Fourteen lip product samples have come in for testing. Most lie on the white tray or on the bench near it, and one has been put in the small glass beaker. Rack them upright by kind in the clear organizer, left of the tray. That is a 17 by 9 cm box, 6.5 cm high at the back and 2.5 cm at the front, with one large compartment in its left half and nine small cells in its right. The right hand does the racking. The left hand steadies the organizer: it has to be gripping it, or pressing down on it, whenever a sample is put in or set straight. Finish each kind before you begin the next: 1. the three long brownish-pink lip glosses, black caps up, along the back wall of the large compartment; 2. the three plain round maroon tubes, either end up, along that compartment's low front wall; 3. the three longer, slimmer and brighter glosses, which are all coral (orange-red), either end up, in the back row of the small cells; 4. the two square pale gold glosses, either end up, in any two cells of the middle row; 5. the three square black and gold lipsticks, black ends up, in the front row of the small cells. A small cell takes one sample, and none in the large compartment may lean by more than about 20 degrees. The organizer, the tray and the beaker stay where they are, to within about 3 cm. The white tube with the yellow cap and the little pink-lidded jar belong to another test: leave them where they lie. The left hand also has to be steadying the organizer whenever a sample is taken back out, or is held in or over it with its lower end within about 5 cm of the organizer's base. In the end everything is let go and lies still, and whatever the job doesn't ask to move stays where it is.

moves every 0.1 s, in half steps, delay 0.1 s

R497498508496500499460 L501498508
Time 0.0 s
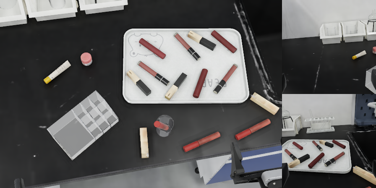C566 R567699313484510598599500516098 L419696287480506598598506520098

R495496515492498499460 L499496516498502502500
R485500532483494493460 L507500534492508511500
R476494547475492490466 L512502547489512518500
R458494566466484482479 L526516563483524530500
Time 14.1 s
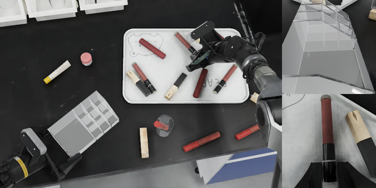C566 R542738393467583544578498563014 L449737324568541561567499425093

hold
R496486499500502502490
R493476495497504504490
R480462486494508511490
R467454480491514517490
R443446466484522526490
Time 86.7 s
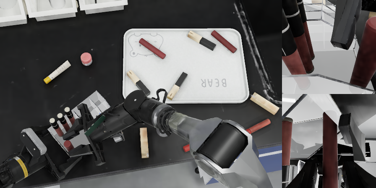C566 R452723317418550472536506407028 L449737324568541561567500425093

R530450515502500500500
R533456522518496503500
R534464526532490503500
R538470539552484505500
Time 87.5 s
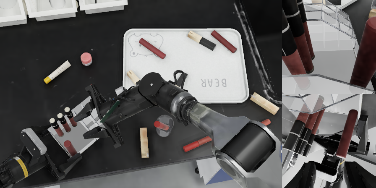C566 R462711326420556480548541422032 L449737324568541561567500425093

R546480579587474498500
R547482585588476497500
R548484589588476495500
R551486594589474491500
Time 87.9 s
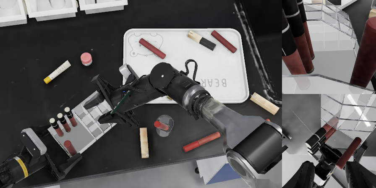C566 R470708335422562490560567456034 L449737324568541561567500425093

R553488596589474487500
R556490601588474482500
R558492603587474480500
R563496610587472478500
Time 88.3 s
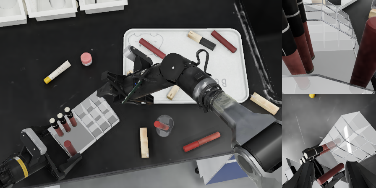C566 R478707345427568502568573500034 L449737324568541561567500425093

R566498615587472474500
R571504621586472470500
R574510626583472467500
R583524636579472463500
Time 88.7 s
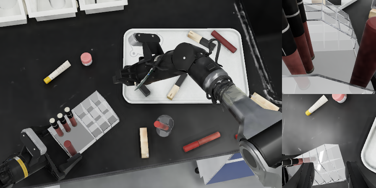C566 R489707358433573516571555543034 L449737324568541561567500425093

R590538643578472458500
R595552648572474455500
R598562650566476456500
R589564637553484462500
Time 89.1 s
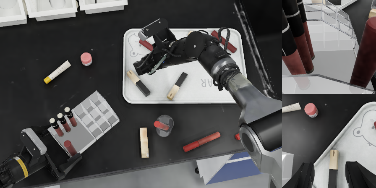C566 R502715376443577528566522572034 L449737324568541561567500425093

R577564620541492470500
R553550592530500481500
R537536569524502488500
R522514552521506493500
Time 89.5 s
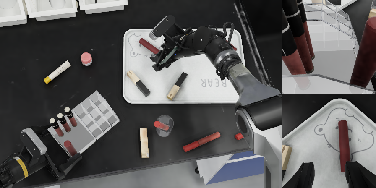C566 R512728388451580533560504580034 L449737324568541561567500425093

R515496543519506497500
R511486540518508499500
R512484538518508499500
R510486536516508499500
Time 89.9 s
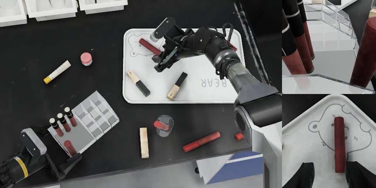C566 R513730389452581534559501581034 L449737324568541561567500425093

R512486537516510499500
R511486532514508500500
R508490524510506500500
R506494515506504499500
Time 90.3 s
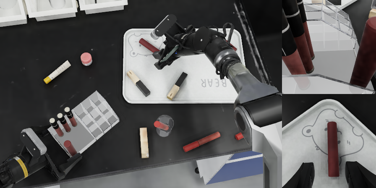C566 R514729393453579539561497579034 L449737324568541561567500425093

R503498507
R502500502
hold
hold
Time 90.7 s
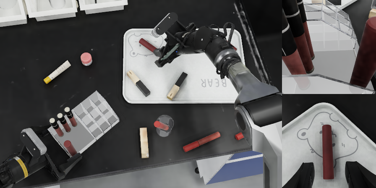C566 R514728394453578541562496578034 L449737324568541561567500425093

hold
R500518498498500500500
R501536496494500499500
R499556496490500496500
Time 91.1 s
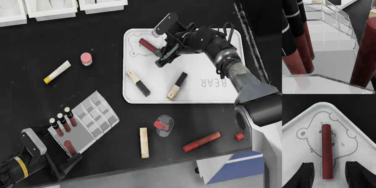C566 R515729394454578541562495578034 L449737324568541561567500425093

R499568496488498496500
R499562494488498496500
R497550493490498496500
R497526495
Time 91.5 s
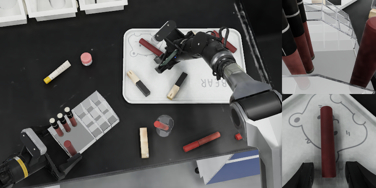C566 R515739394455582537562499578034 L449737324568541561567500425093

R497514495
R497514491
R497514491
R497516491496498499475
